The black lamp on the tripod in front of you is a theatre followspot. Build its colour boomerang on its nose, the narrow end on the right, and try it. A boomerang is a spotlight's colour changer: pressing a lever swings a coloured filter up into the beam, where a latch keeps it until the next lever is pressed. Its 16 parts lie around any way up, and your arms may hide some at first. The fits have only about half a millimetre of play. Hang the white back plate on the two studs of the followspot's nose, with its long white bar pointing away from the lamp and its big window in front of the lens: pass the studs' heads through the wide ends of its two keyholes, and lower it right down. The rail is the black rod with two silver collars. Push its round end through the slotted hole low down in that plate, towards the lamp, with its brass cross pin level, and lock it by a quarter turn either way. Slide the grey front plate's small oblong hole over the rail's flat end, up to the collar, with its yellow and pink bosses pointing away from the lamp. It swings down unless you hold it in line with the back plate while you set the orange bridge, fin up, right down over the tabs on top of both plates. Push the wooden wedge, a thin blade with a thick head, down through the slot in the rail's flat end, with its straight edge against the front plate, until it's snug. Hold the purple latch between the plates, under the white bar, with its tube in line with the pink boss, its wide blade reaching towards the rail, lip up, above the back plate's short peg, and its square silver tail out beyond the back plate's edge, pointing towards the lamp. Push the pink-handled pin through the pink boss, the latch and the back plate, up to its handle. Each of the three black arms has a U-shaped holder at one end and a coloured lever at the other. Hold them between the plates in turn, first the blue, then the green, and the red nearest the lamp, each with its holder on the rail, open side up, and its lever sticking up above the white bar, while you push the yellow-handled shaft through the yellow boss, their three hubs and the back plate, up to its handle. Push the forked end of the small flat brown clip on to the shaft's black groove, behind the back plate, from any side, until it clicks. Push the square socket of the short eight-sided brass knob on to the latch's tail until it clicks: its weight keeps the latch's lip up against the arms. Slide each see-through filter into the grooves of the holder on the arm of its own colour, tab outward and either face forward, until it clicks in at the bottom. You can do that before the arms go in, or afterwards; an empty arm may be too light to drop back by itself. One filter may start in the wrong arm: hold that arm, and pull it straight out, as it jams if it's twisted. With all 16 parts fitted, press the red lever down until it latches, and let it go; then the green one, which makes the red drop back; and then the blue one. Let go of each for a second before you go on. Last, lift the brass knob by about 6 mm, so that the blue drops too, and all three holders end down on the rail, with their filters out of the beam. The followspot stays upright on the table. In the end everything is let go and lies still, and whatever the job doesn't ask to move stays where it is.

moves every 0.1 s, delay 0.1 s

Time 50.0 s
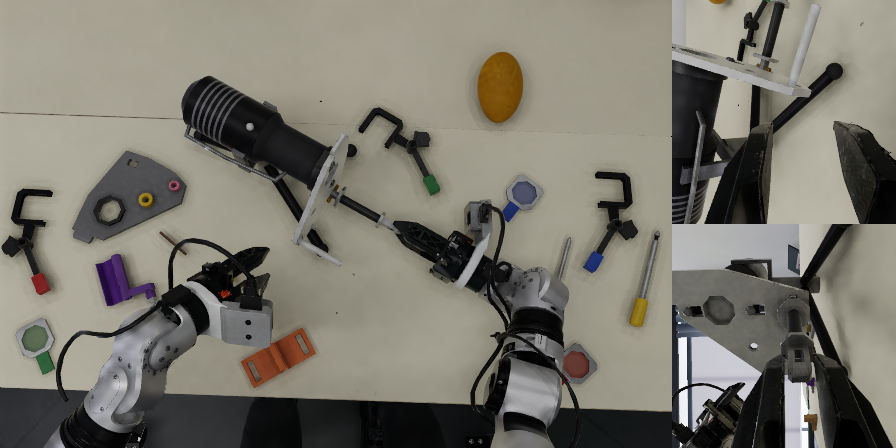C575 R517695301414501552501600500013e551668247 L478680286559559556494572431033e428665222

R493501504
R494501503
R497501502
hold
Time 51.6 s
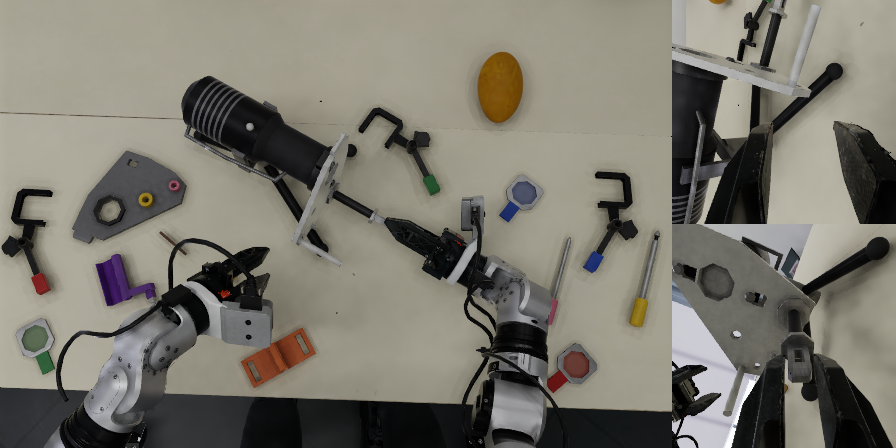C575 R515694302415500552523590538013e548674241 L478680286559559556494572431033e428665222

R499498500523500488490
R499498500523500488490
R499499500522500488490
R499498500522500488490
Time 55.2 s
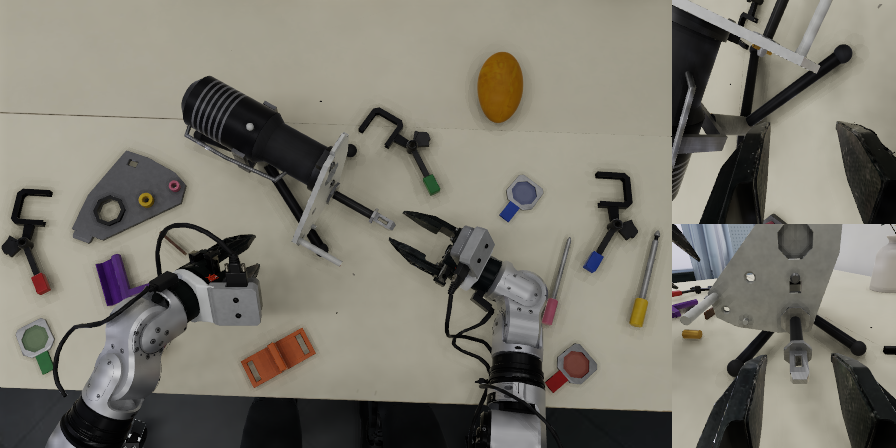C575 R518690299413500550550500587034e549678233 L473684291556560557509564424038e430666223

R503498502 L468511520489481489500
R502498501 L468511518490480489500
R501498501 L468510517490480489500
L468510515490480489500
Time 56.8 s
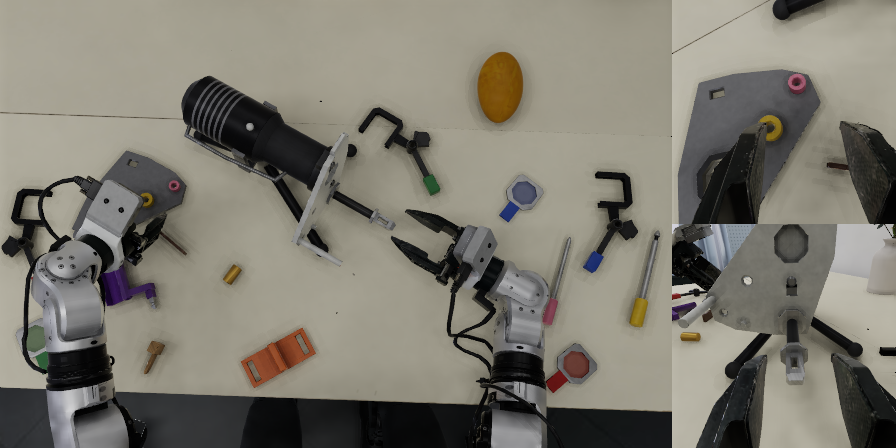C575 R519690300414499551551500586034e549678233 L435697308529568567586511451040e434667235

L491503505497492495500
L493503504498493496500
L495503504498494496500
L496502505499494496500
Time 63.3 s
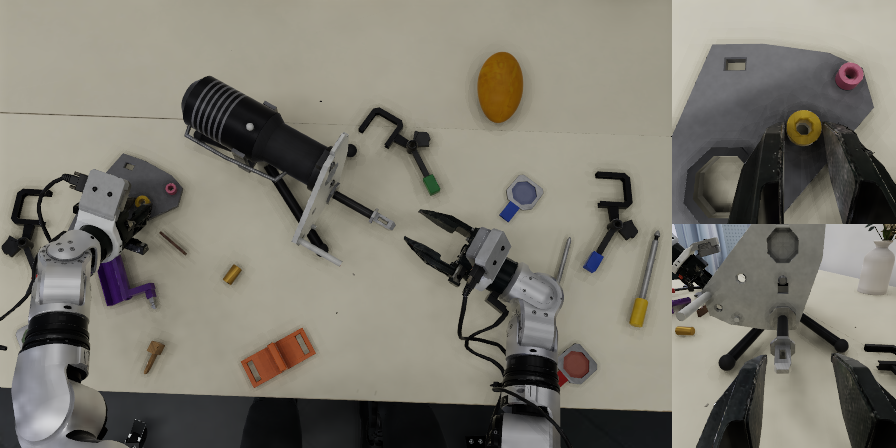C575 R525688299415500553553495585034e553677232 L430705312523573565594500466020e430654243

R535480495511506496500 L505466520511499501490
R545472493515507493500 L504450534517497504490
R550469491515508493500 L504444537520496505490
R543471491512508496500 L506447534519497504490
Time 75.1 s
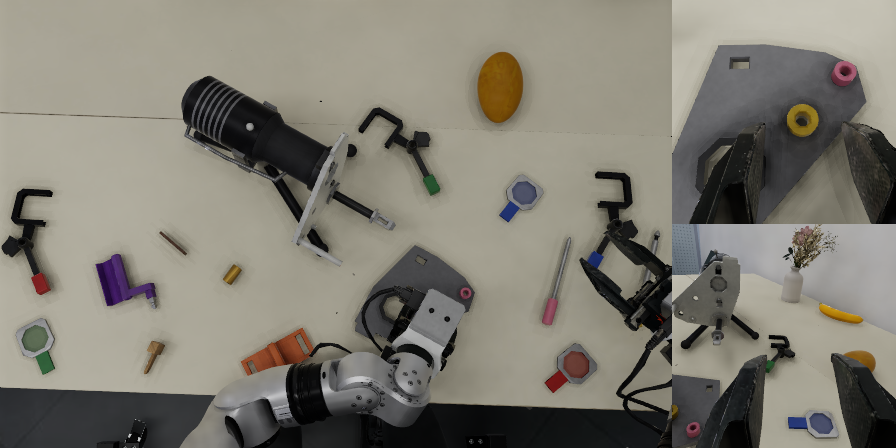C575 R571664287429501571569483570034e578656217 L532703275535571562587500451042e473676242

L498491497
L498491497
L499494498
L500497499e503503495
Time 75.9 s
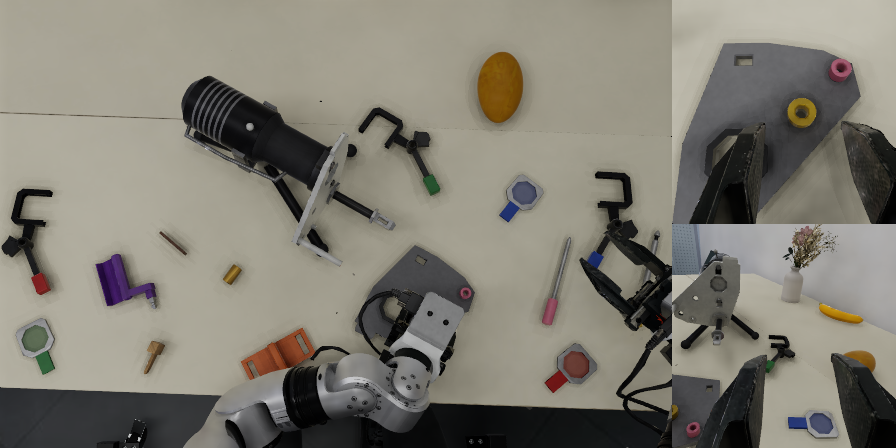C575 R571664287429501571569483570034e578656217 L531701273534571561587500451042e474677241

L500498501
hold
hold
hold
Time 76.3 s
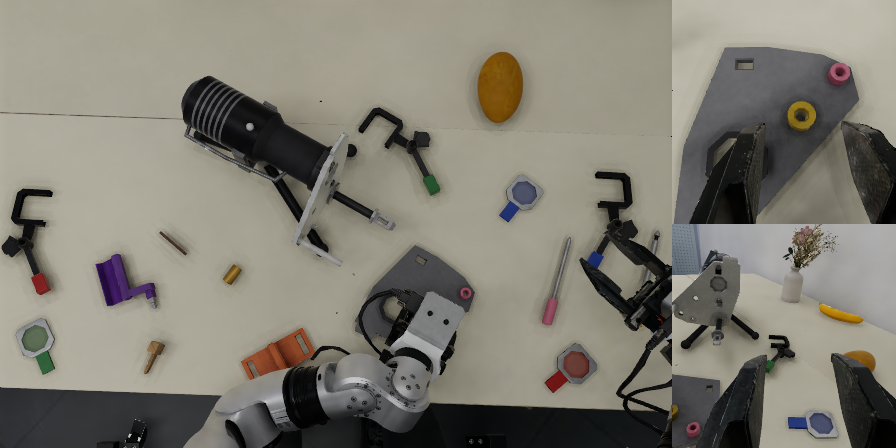C575 R571664287429501571569483570034e578656217 L532700273535571562587500451042e474677241

hold
L506497504503506496500
L513494509506512491500
L515489508509517491500
L516486503509519493500
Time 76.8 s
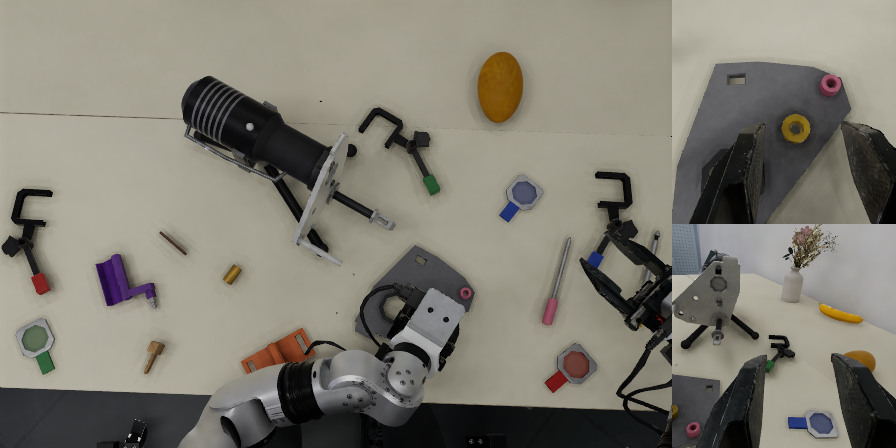C575 R571664287429501571569483570034e578656217 L533700275541568561584498446042e472677242

R486507501496495498500 L514486497509520496489
R472514503492489495500 L511488495508520498489
R472513502492489495500 L506493496506514500493
R473515502491489492500 L504494494505515500500
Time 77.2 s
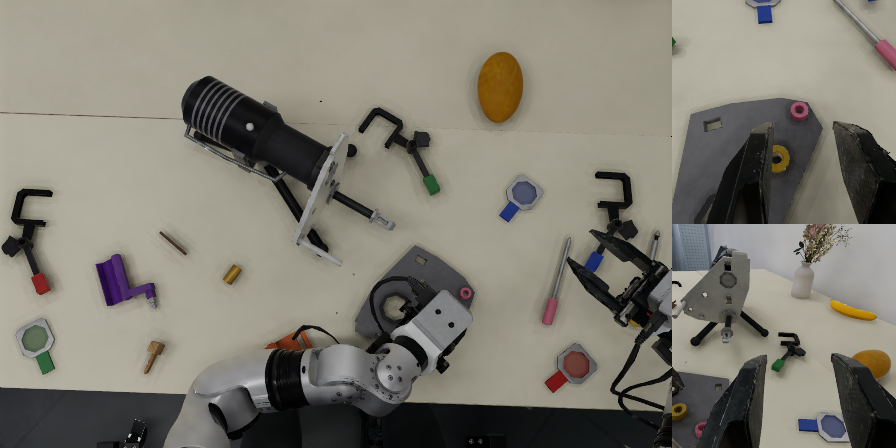C575 R566666288425506566565484575034e578655218 L538695274561558555568499426032e468673248

R472517501490488489500 L503494492506517501500
R469519502490487484508 L501494491507520502500
R472520501490487482508 L501495489506522503500
R476519500491488480500 L496498489504522504500
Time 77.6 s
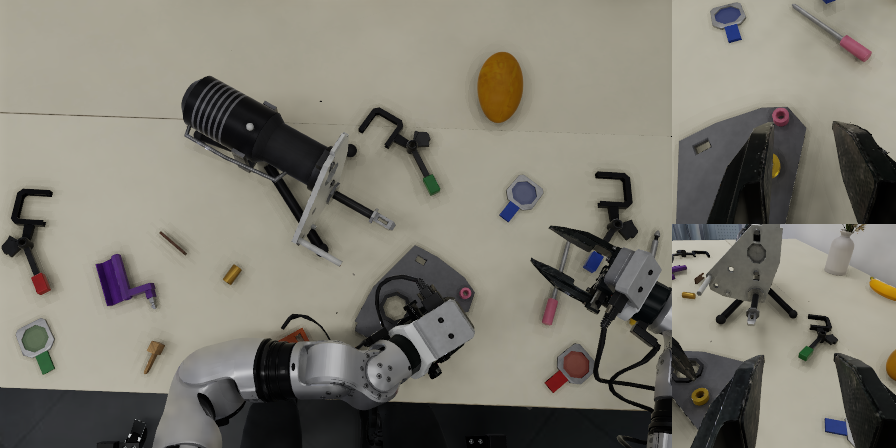C575 R557671289419523554552486584039e578653222 L540693271571555544550505414032e464670251

R479518500492489480500 L493500489503522504500
R482518498493490479500 L489501489501522504500
R483517497494491479500 L487501490501522504500
R485516497495491478500 L484499492499522502500
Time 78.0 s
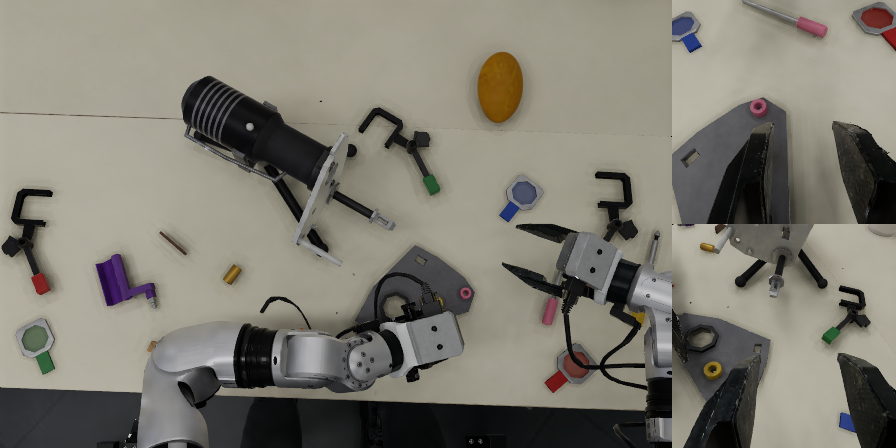C575 R550676289421546540537484591042e579650226 L537693267577558525524509403032e458664255

R486516496495491478500 L483499492498522501500
R487516496495491478500 L480496494498521499500
R488516494495491478500 L479494494498522498500
R488516493496491478500 L477493496498522498500
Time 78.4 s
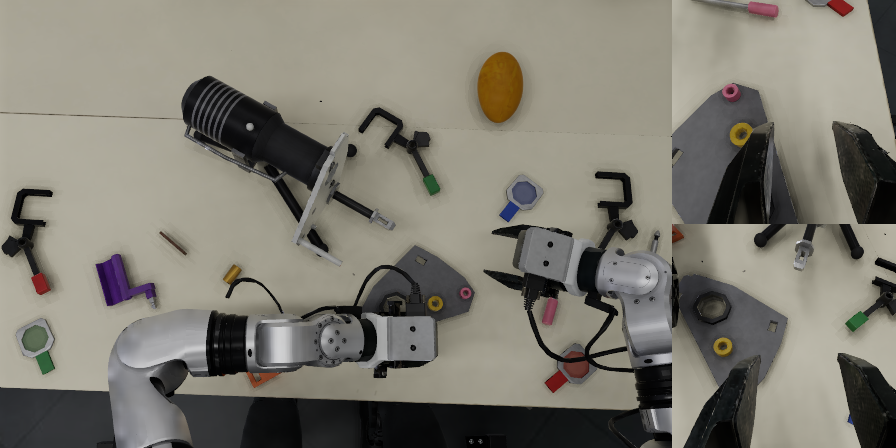C575 R545681288431566528523483596042e578646229 L530694263580561501497506400032e450657257

R489516492496491478500 L476492497499522497500
R489515492496491478500 L473492496500522497500
R488515491496490478500 L471493496501522498500
R488515489496490478500 L469494495503522499500
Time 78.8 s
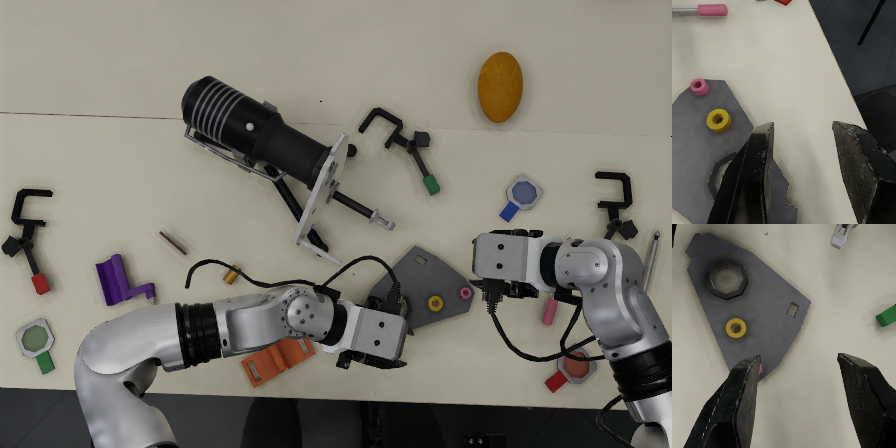C575 R541686286447583517508485599042e577645234 L521693259578559477470503405032e444653256

R489515488496490478500 L468496495504521499500
R489515487497490478500 L465498494504521500500
R489514487497489478500 L464500493504522501500
R490515486498489479500 L461504493504521503500
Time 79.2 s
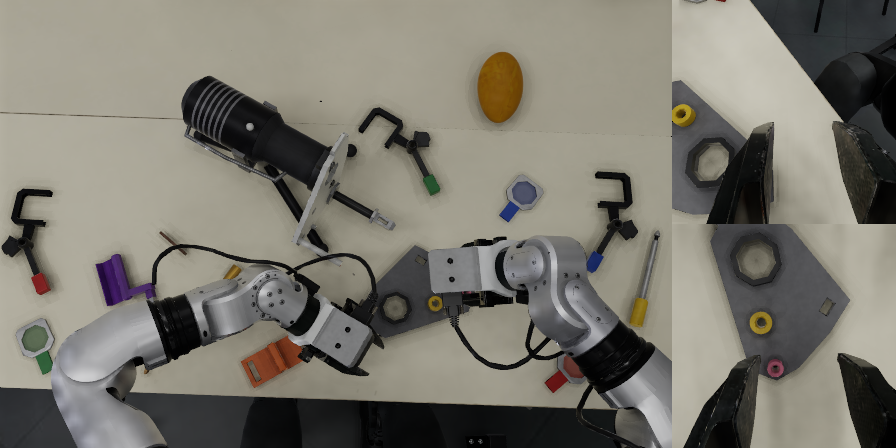C575 R536691281467594505492492599042e574644240 L510692256568559458445505417032e440650254

R492515487499489479500 L460505494505521504500
R495517489501490480500 L460507496505519505500
R497516493502490482500 L464507497504516505500
R499514496503492485500 L470506499503512504500
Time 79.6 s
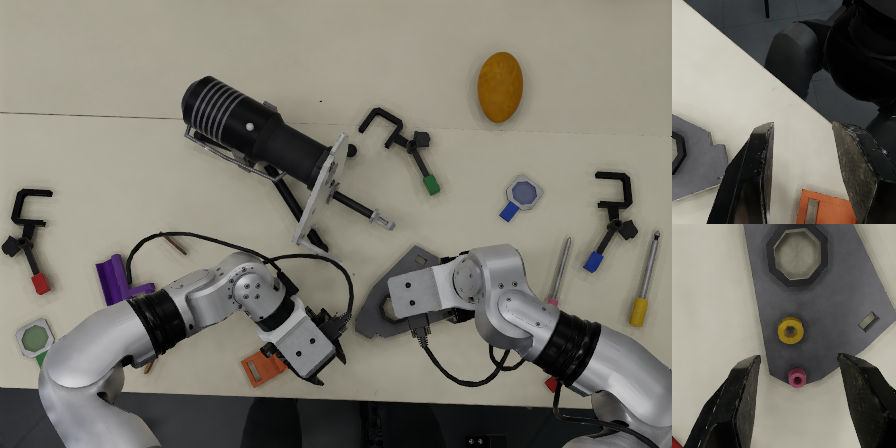C575 R533696277487599498480499598042e569645246 L498694252554564445426505433032e438649253

R499507500503495491500e491494510 L475505501503509503500
R499501503503497496500e495492506 L479504503502507503500
R498499502 L482504503502505503500
R497500501 L486503504502503503500
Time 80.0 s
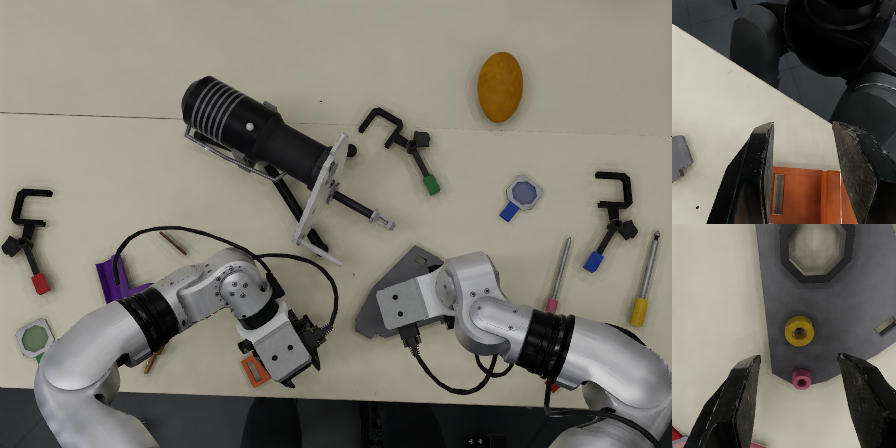C575 R534700275500600499473501596042e566644250 L489697251541568439416502446032e437649253

R497498503 L488502504502502502500
R497497503 L488502504502501502500
R497497503 L489502504501501501500
R498498502 L489502504501501502500e500491503
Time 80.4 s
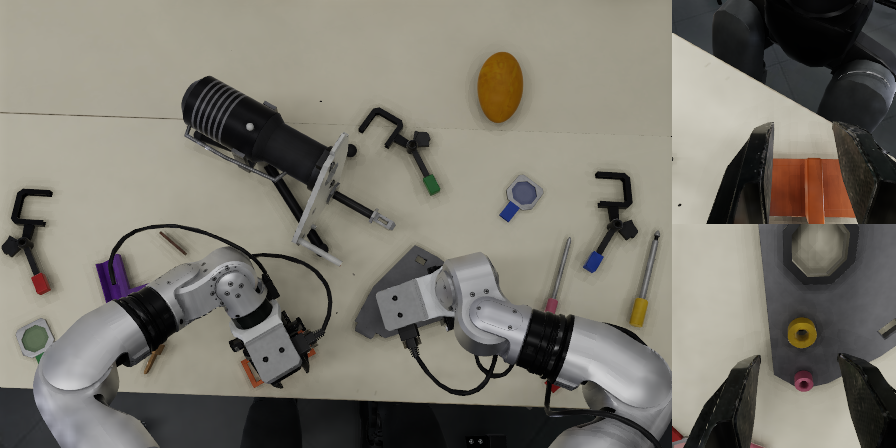C575 R534700275500600499473501596042e566644250 L485698250536569438413501451032e437649253

L491502505501501501500e501490504
L494500504
Re499495502 L498499504
Re499495502 L500497505501497499500
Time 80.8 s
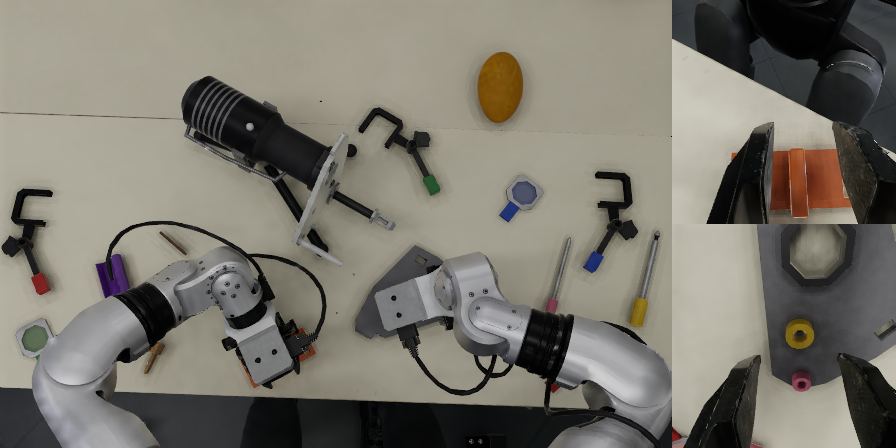C575 R533699275500600499472501596042e566644250 L482699250532571437411499455032e437647253

L500496506501497499500
R501502498 L500496506501497499500
L501497505
L500498504
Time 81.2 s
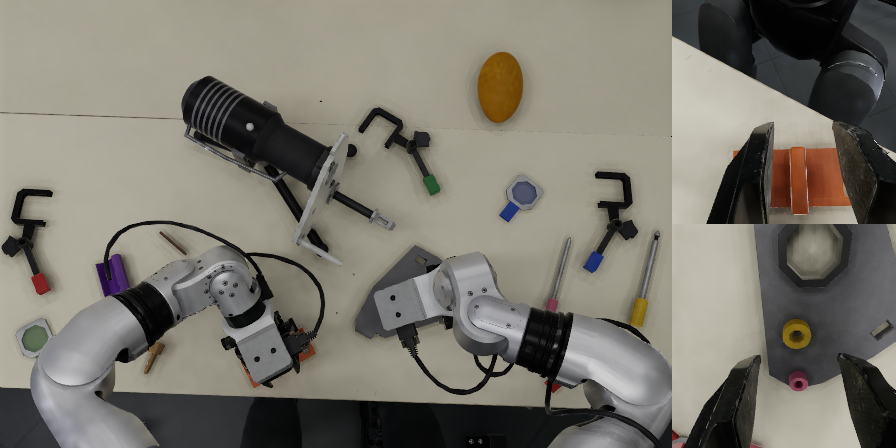C575 R533699275500600500472500596042e566643250 L482699251533570437412500453032e437647253

L500499503
hold
hold
hold
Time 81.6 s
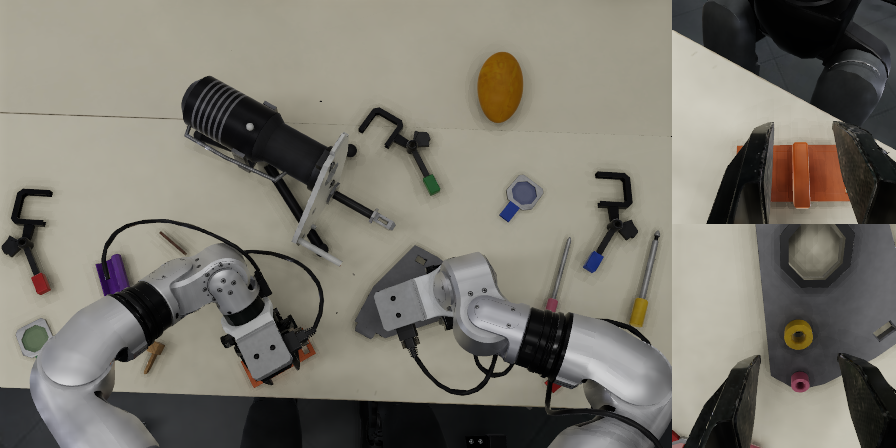C575 R533699275500600500472500596042e566643250 L483699252534571438412500452032e437647253

hold
R500505501 L499506501
R500510501 L498510502
R500513501 L498513502
R500512501500501500500 L497513502
R500508501 L498510501
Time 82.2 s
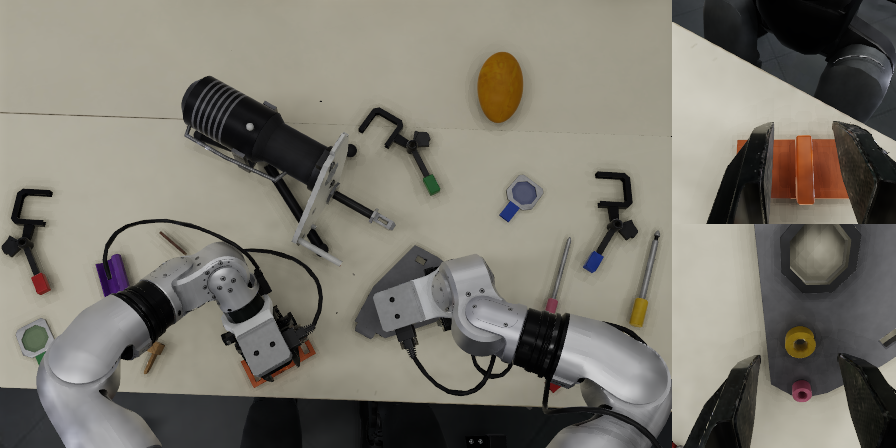C575 R533702275499600499472501596042e566644250 L482701252535570438412501452032e438648254

R500507501 L497509501
R500508501 L497509500e505500504
R500510501 L497510500e506500505
R501509502 L497510499
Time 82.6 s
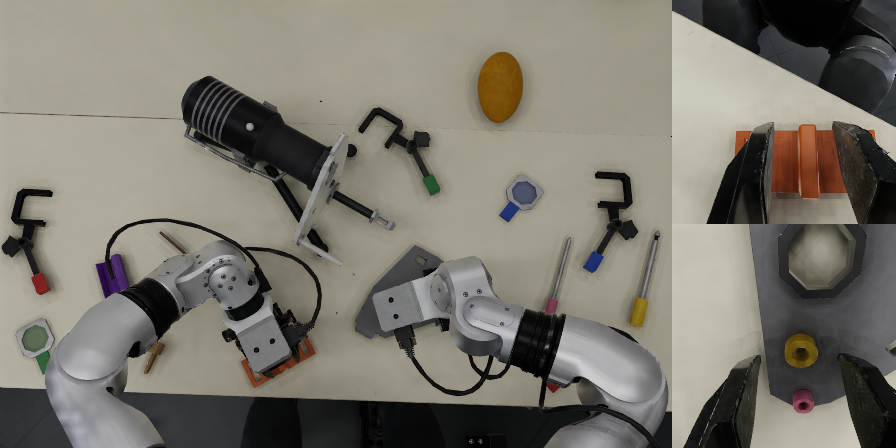C575 R533705275499600499473501596042e565645250 L482704254535571439412501452032e440649254

R501506502 L498507498
R501503501 L499504498
R500502501500500500460 L499503497499500501468
R500502500500500500460 L499502497499500501468
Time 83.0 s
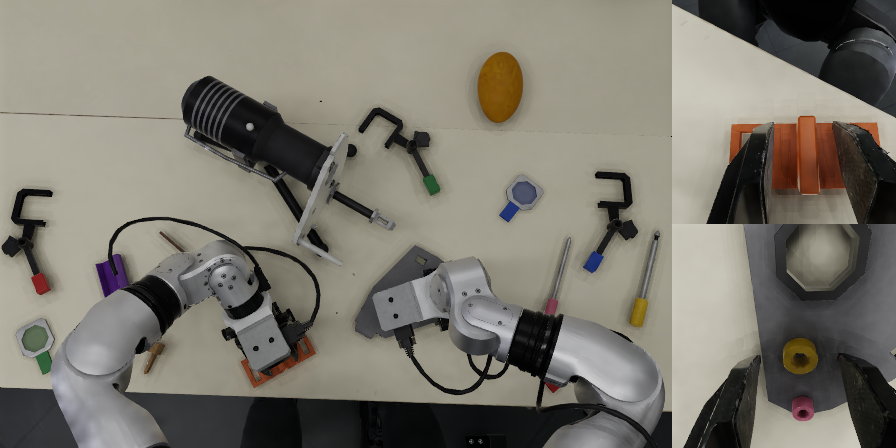C575 R533706275499600499474500596035e565646250 L482705254535571439412501452025e441649255

R500502500500500500472 L499502497499500501481
R500502500500500500482 L499502497499500501491
R500501500500500500482 L499502498499500501491
R500501500500500500482 L499502498499500501491
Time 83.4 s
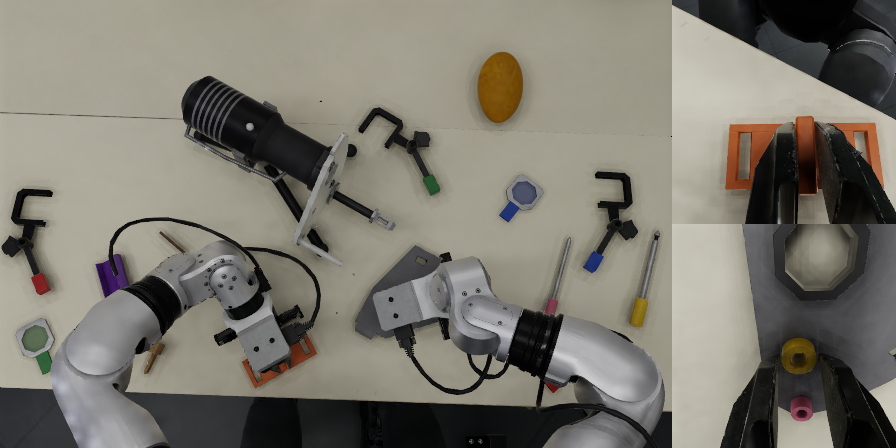C575 R533706275499600499474500596020e565646250 L482705254535571438412501452009e441649255

L499502498
L499502498
L499502498
L499502498
L499502498
L499502498
L499502498
L499502499
L499502498
L499502498
L499501498
L499502499
L499502498
L499502498
L499501498
L499502498
L499502498
R500492500 L499502498
R500482500 L499502498
R500477497498503506490 L499502498
R497476494496505513490 L499502498
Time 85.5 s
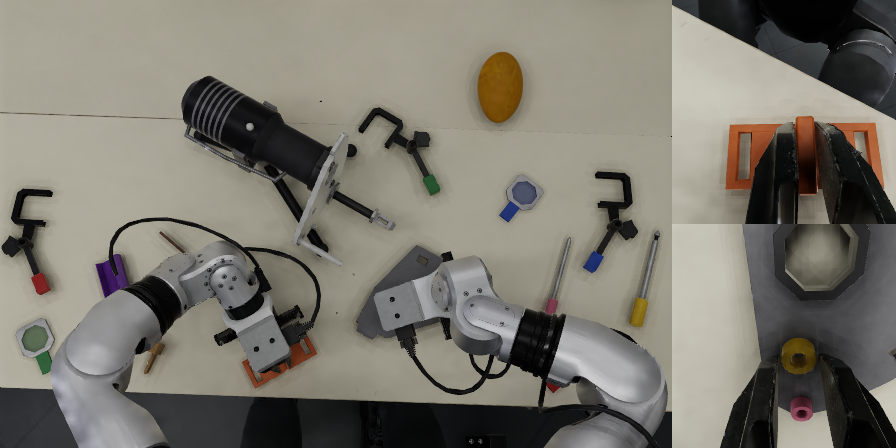C575 R534704275499600500474500596020e566645249 L482705254535571438412501452009e441649255

R495480493494508519490 L499502498
R494481495495509521490 L499502498
R494481499496511521490 L499502499
R495481503497513521490 L499502498
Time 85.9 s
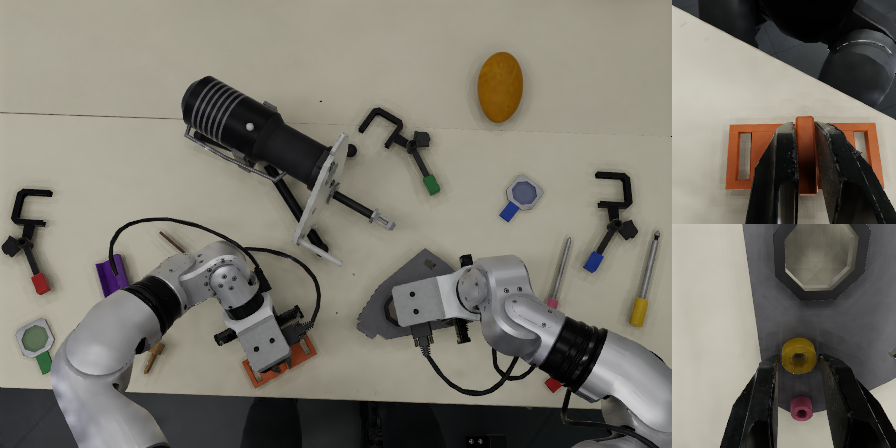C575 R534699273480598494484503599020e571644244 L482705254535571438412501452009e441649255

R494482505498514521490 L499502498
R494483505498514521490 L499501498e502496503
R493482507499514520490 L499502498e502496503
R493482508498514520490 L499502498
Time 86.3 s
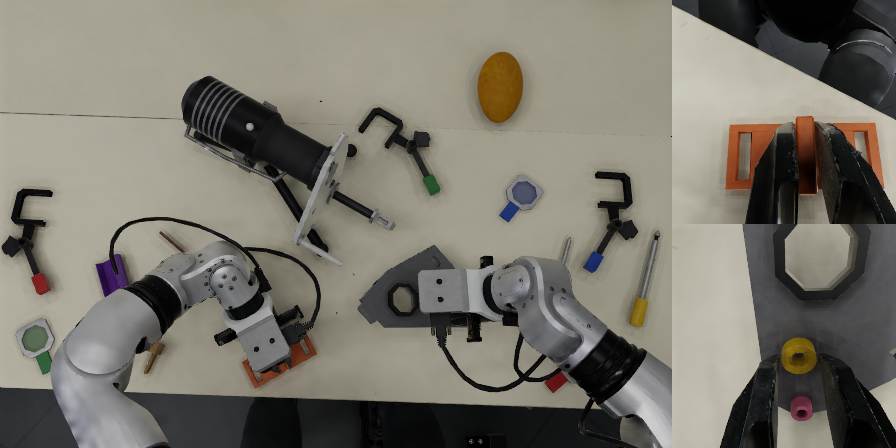C575 R533696273461592496499504600020e575644238 L482705254535571438412501452009e441649255

R493483509498515520490 L500501498
R494484509498515520490 L499501499
R493484510498515520490 L499501499
R493483511498515520490
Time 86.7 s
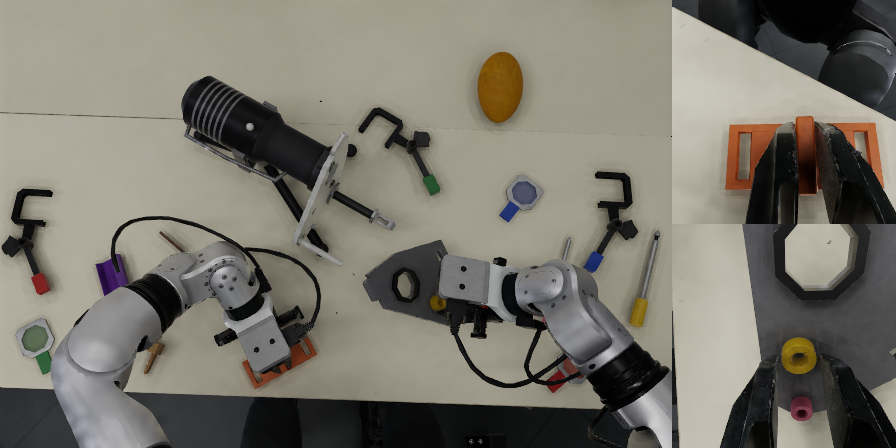C575 R532693275440580503517510598020e577646234 L482705254534571438412501452009e441648256

R492484511497514520490
R492485510497514520490
R491486510497514521490
R491486510497514521490
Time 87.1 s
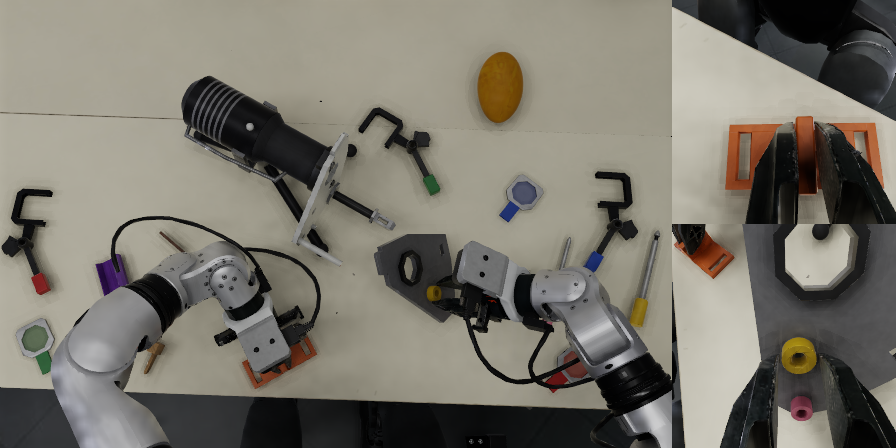C575 R530691277426566512532519593020e578648230 L482705254534571438412501452009e441648256

R490485511496513521490 L500492499
R490485511496513521490 L501482500
R491487509496512519490 L509472506504501497491
R492488508497511518490 L521466514508502494491
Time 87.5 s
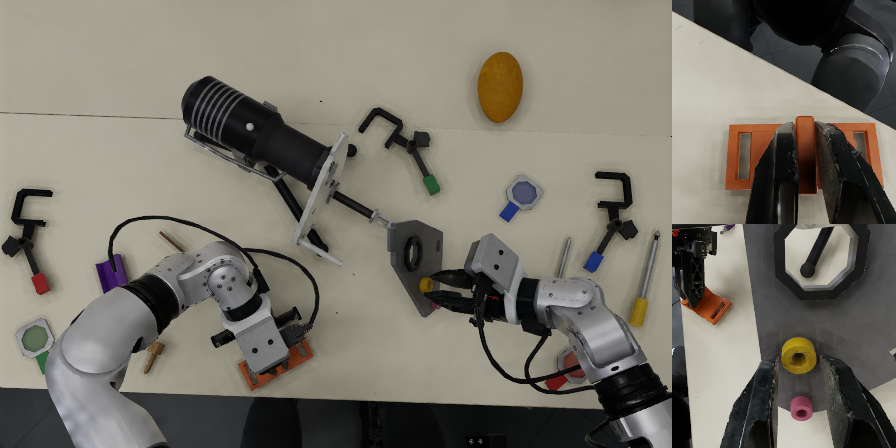C575 R527689279416549522541532585020e577652228 L481703253533571438412499452009e440646256

R494488507498509515490e497513494 L524467515510503493491
R494488507498508515490 L526466516512503493491
R494488507497508515490 L527466516513504493491
R494488507497508514490 L528466516514505493491
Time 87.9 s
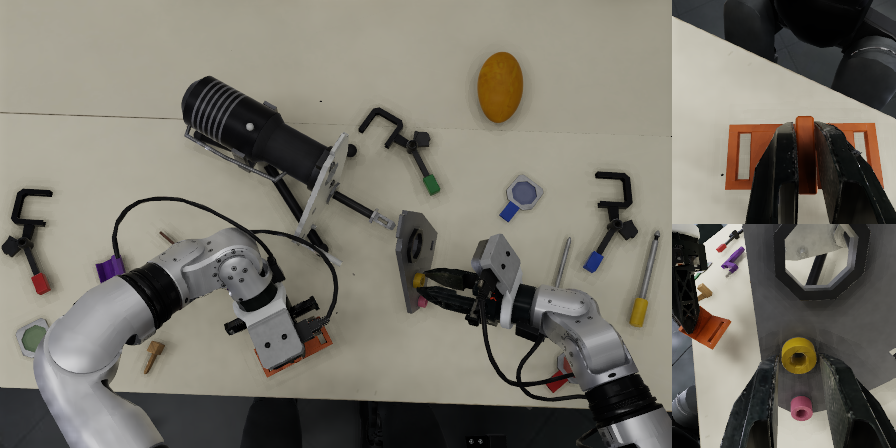C575 R525688281411536530544543579020e576657226 L488693257535576444410509457009e441640257

R494489506497507515490 L529466516514503493491
R494489506497507515490 L531466517514500493491
R494489505497507515490 L532465518514498493491
R496489504499505511490 L523474512509498494491
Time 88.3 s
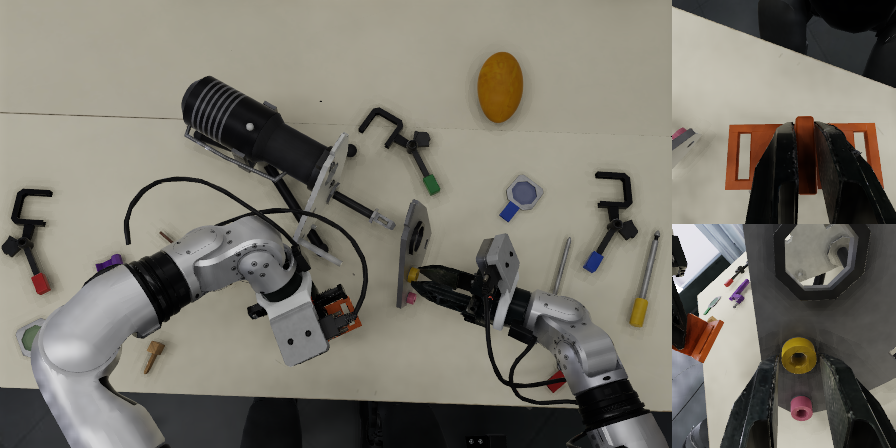C575 R523688282410526535544552573020e574661224 L496684262537581454410520461009e443634259

R496489504499505511490 L523474513508496493491
R495489505498506512490 L526471516508494492491
R493489505497507515490 L532465520511492490491
R496489504499505511490 L524474513507495492491
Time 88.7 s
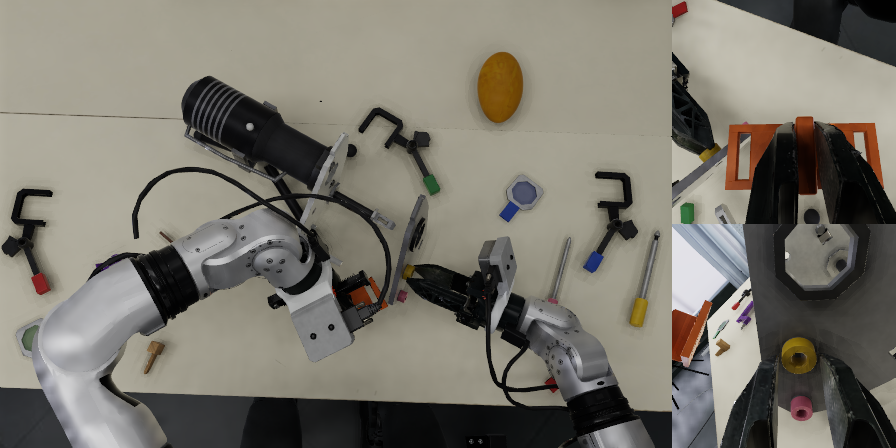C575 R522687283410517541542560568020e573663223 L503677266544582464413529460009e445630260

R497488506499505512490 L523474514506493491491
R496488507498507513490 L526471517506490490491
R495488508497508514490 L527468519507489489491
R498489505499505510490 L527466520506487488491
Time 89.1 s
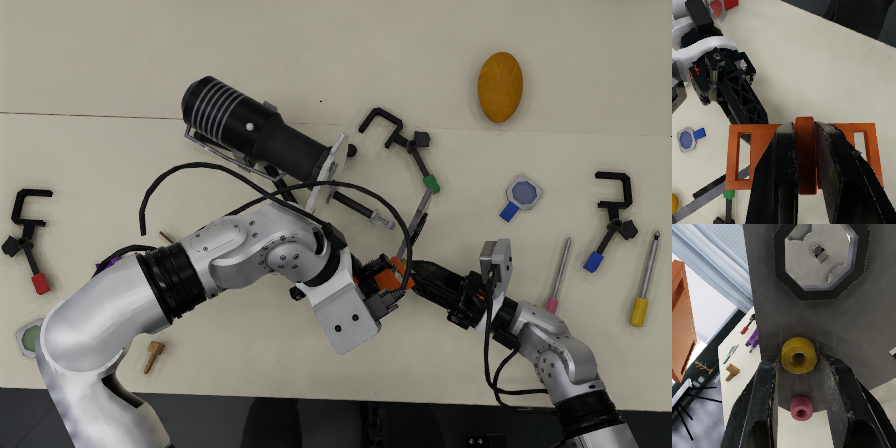C575 R520686285412507547539567563020e571666222 L511670270553580474420538454009e447627260

R499490503501502506490 L527465521505486487491
R500491502501500503490 L523469518504489488491
R499492501501499503490 L522468520503488488491
R499492501 L522464524504485486491
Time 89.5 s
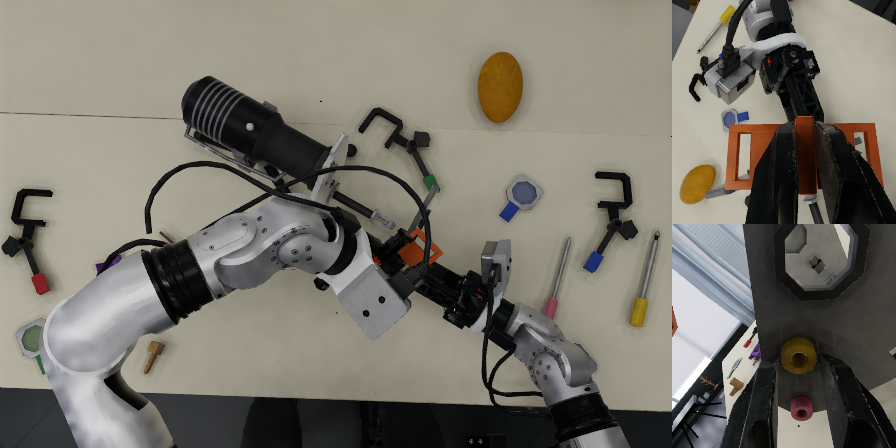C575 R520685286414502552538571560020e570668221 L520661277566574487434549444009e449625261

R499492501502499503490 L518469519504488489491
R499493500 L516468520503487488491
R500495500 L517466523502486486491
R500497500 L517461528502482484491
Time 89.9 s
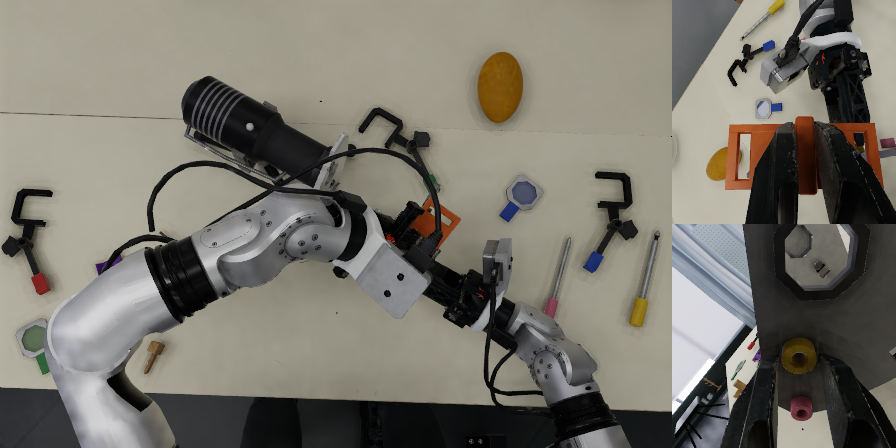C575 R520684286414500551536571560020e570668221 L525654283575566499449557435009e451623261

R500497500 L515460529501481484491
L511461530501480484491
L509462530500481484491
L506464530500481485491
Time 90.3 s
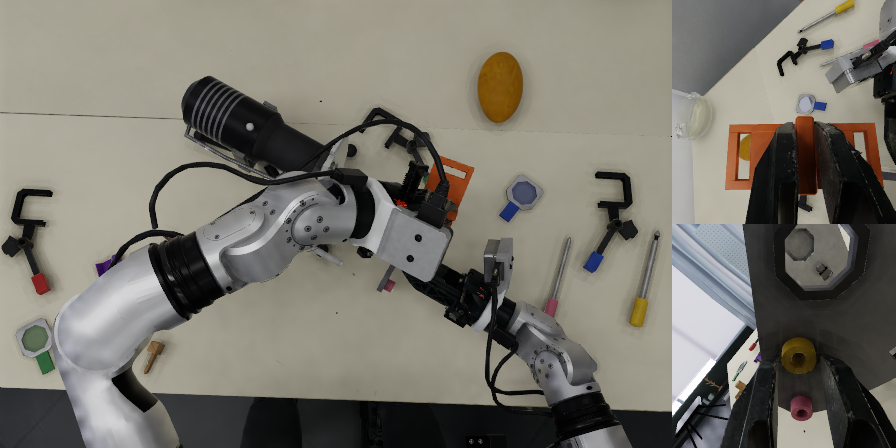C575 R520683286414500551536571561020e570668221 L529645293583554516475561425009e452622261

L505465529499481485491
L501467529499480485491
L499468529499480486491
L496470528498480487491
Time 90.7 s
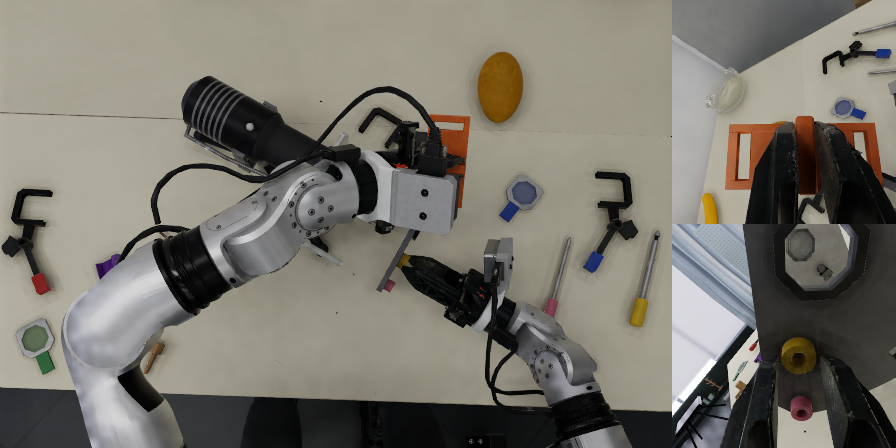C575 R520683286414499551536571561020e570668221 L530638303584543533502559419009e454622262

L494473527497480487491
L491476525496479487491
L490479524495480488491
L488483522494480489491
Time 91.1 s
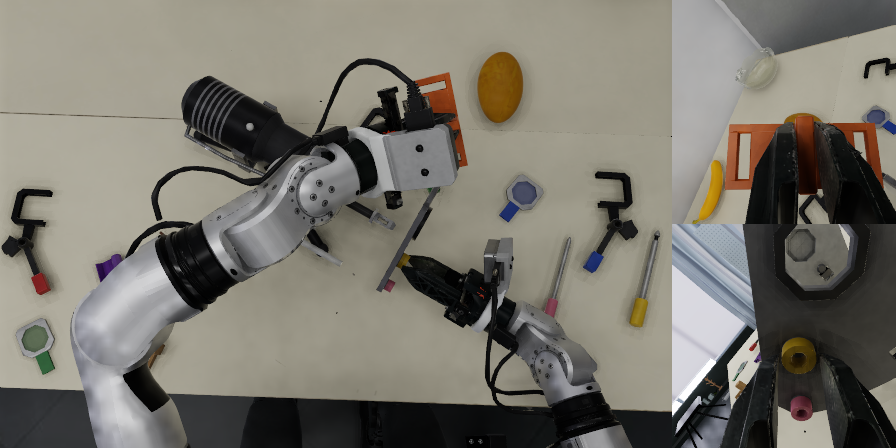C575 R520683286414499551536571561020e570668221 L528634312578536551528551419009e456622262

L487486522494480489491
L485489520493480490491
L485493518492480491491
L483497515491480492491
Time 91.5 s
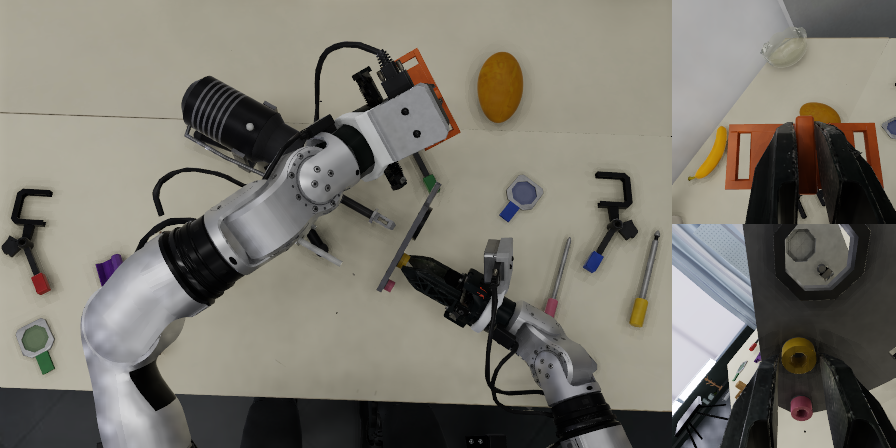C575 R520683286414499551536571561020e570668221 L523634320568536564552539424009e458623263

L483501512490481493491
L483505509488481494491
L484507506488482495491
L485511501486483496491
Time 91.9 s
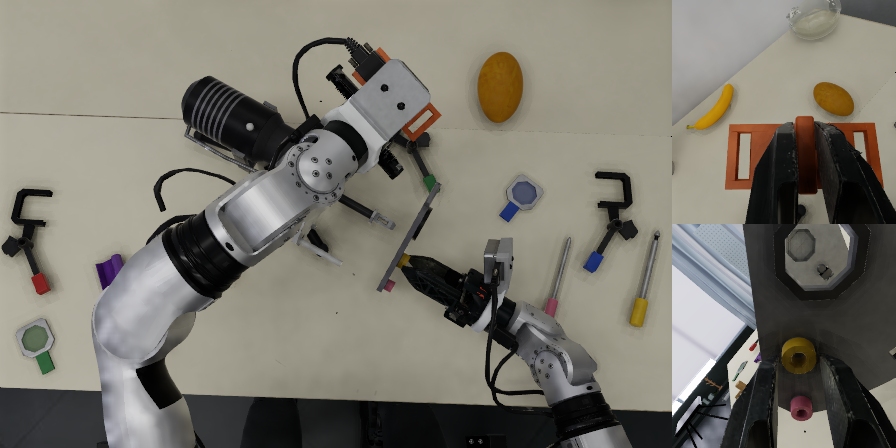C575 R520683286414499551536571561020e570668221 L518637323555542572568527432009e459623263

L485513498485484497491
L489515492484487497491
L491514490485489498491
L495509491489492498491e506509503
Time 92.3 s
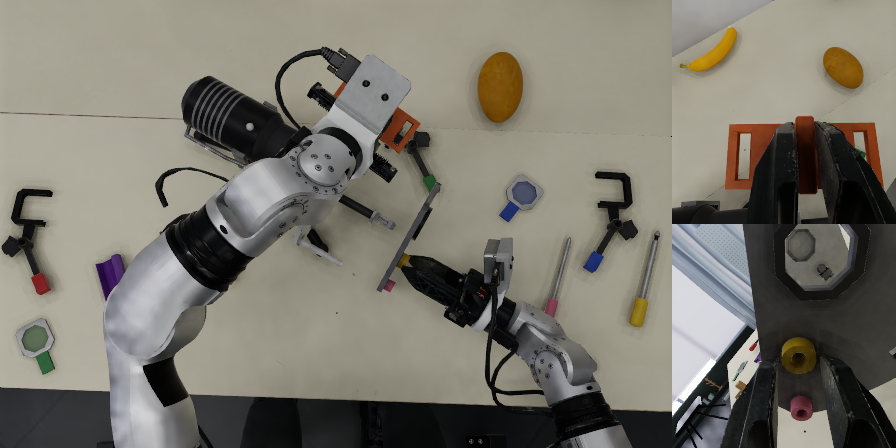C575 R520683286414499551536571561020e570668221 L512645323542556572581514443009e461625264

L499505491492495499491e506510503
L499501492495497499491
L497496495497498500491
L500497494497499499491
